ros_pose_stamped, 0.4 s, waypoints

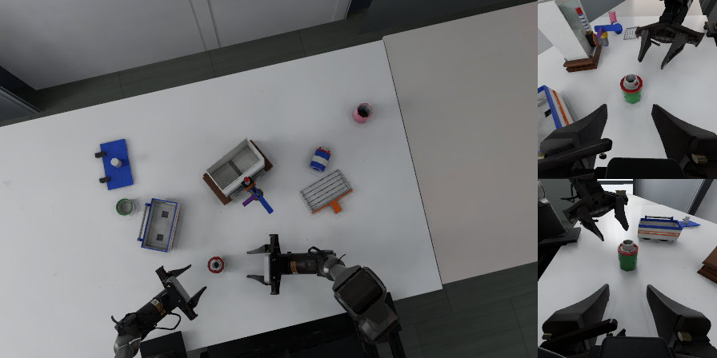R 221 -7 46, 17 86 -48, 98 -21 -2, 61. L 218 156 72, 38 -72 -57, -92 -38 -14, 72. Camera 237 -64 1499, 15 -3 -99, -22 -98 0
right_pose: {position: {x: 0.2211, y: -0.0066, z: 0.0459}, orientation: {x: -0.670, y: -0.539, z: -0.392, w: 0.327}}
right_gripper: {position: 0.0612}
left_pose: {position: {x: 0.2179, y: 0.1563, z: 0.0719}, orientation: {x: 0.720, y: -0.519, z: 0.413, w: 0.204}}
left_gripper: {position: 0.0718}

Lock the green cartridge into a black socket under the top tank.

right_pose: {position: {x: 0.2210, y: -0.0067, z: 0.0458}, orientation: {x: -0.671, y: -0.539, z: -0.391, w: 0.326}}
right_gripper: {position: 0.0615}
left_pose: {position: {x: 0.2222, y: 0.1469, z: 0.0589}, orientation: {x: 0.696, y: -0.523, z: 0.403, w: 0.283}}
left_gripper: {position: 0.0717}
